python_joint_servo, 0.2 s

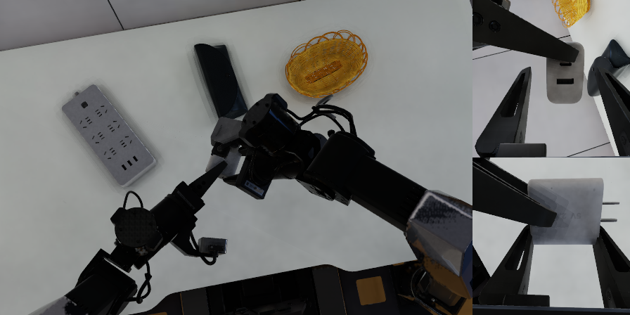R joints 46 114 -101 44 18 -7, 273 18 149, 15 56 -81, 86 -48 -17, 50. L joints -42 92 -26 -52 -11 101, 266 51 154, 58 -78 -24, -3 27 -96, 57. Camera 147 35 857, 19 -3 -98, -16 -99 0
right.servo_j([0.795, 1.998, -1.757, 0.763, 0.318, -0.130])
right.gripper.move(0.050)
left.servo_j([-0.734, 1.613, -0.446, -0.906, -0.196, 1.763])
left.gripper.move(0.057)

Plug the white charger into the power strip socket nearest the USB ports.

right.gripper.move(0.036)
left.servo_j([-0.746, 1.652, -0.471, -0.924, -0.186, 1.754])
